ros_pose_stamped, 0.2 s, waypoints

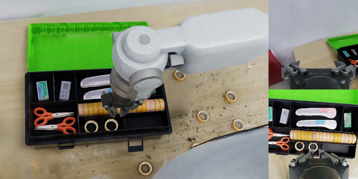R 294 35 138, 0 1 -100, -6 -100 -1, 15. L 308 462 276, 76 -30 -58, -38 -93 -2, 102. Camera 26 194 932, 37 -25 -90, -26 -95 16
right_pose: {position: {x: 0.2938, y: 0.0347, z: 0.1384}, orientation: {x: -1.000, y: 0.030, z: -0.002, w: 0.004}}
right_gripper: {position: 0.0151}
left_pose: {position: {x: 0.3083, y: 0.4621, z: 0.2757}, orientation: {x: 0.870, y: -0.175, z: 0.454, w: 0.079}}
left_gripper: {position: 0.1018}

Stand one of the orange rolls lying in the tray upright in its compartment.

right_pose: {position: {x: 0.2898, y: 0.0311, z: 0.0930}, orientation: {x: -1.000, y: 0.026, z: 0.000, w: 0.001}}
left_pose: {position: {x: 0.3084, y: 0.4600, z: 0.2760}, orientation: {x: 0.870, y: -0.175, z: 0.454, w: 0.079}}
left_gripper: {position: 0.0978}
